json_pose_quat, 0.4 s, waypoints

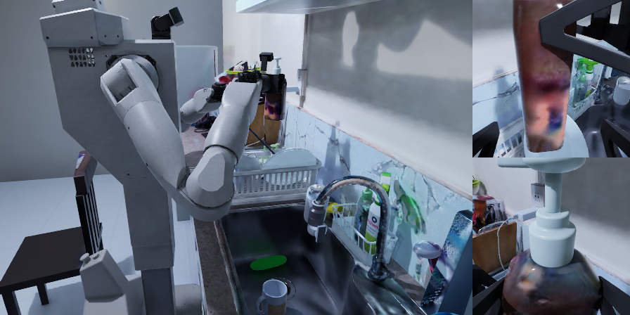R 497 -15 681, 65 76 -9, 76 -65 0, 74. L 454 30 604, 72 -68 -10, -69 -73 1, 89. Camera 168 -1190 826, 14 93 -34, 99 -15 0
{"right": {"position": [0.497, -0.015, 0.681], "rotation": [0.283, -0.672, -0.308, -0.611], "gripper": 0.074}, "left": {"position": [0.454, 0.030, 0.604], "rotation": [0.251, 0.691, -0.271, 0.621], "gripper": 0.089}}

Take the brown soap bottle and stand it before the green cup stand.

{"right": {"rotation": [0.282, -0.672, -0.307, -0.612], "gripper": 0.034}, "left": {"position": [0.486, 0.002, 0.602], "rotation": [0.242, 0.689, -0.272, 0.627], "gripper": 0.090}}
